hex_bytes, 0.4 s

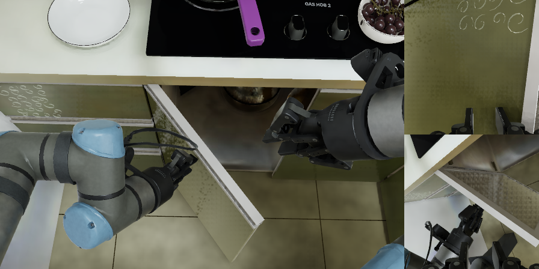R 114 517 222, -50 83 24, 75 55 -36, 29. L -30 795 286, 48 65 58, 41 -76 50, 28. Camera 694, 0 91 41, 100 0 0

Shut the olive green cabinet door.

800800800800800800A8E7C28AE8D37938387D3AF5
